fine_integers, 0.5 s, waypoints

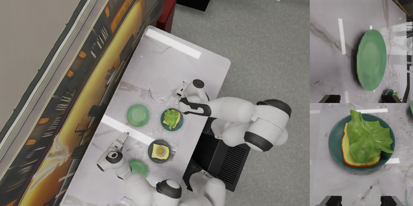R 349 -261 125, 4 34 -94, 99 -12 0, 40. L 627 115 92, -18 -77 -61, -12 -60 79, 42. Camera 483 -63 1361, 4 -9 -99, -92 -40 0
34868,-26117,12486,-21546,-19106,-3811,3976,62748,11504,9169,22160,-2285,-1349,4150

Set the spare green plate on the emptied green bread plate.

34868,-26089,12492,-21547,-19106,-3810,4022,53856,32340,9396,25137,-3975,-1120,4014
